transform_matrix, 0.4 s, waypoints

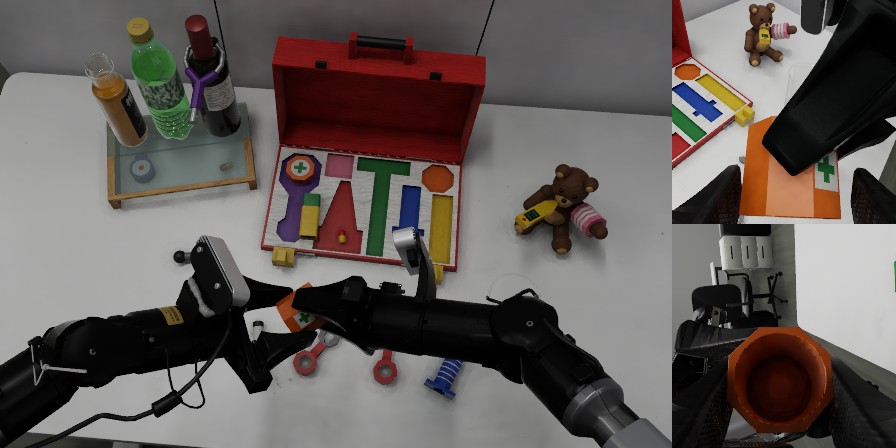R 223 26 269, 17 93 -32, -5 -32 -95, 44. L 209 45 271, 37 -77 -51, -81 -54 22, 54. Camera 4 -22 954, 42 4 -91, 10 -99 0
right matrix: 0.985 -0.047 0.167 0.223 -0.174 -0.320 0.931 0.026 0.009 -0.946 -0.323 0.269; gripper: 0.044
left matrix: 0.448 -0.813 0.373 0.209 -0.335 -0.539 -0.773 0.045 0.829 0.221 -0.514 0.271; gripper: 0.054

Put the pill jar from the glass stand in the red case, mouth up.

right matrix: 0.985 -0.051 0.167 0.223 -0.175 -0.319 0.931 0.026 0.006 -0.946 -0.323 0.269; gripper: 0.000
left matrix: 0.449 -0.812 0.373 0.198 -0.338 -0.541 -0.770 0.070 0.827 0.219 -0.517 0.287
